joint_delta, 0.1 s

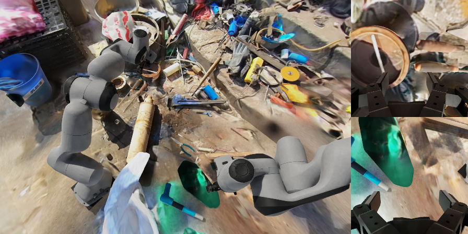R joints 25 -43 15 -154 9 111 36, -83 -162 307, 2 -1 -100, 27 -96 1, 85. L joints 19 39 6 -85 5 127 51, 696 254 145, 10 10 -99, -88 47 -4, 56. Camera -229 26 1253, 45 1 -89, 0 -100 -1

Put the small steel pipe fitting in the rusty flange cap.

L476436517381549557500501
